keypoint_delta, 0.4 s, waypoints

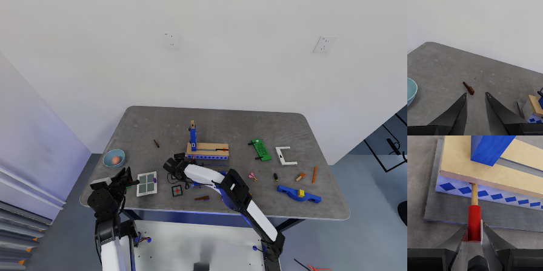R -49 837 483, 27 67 70, 94 -34 -3, 12. L -321 653 344, -1 18 98, 96 -28 6, 19. Camera 890, 1 77 64, 100 -1 0

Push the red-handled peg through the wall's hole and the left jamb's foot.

R501500519511496499488504500 L500500500504498500495501500
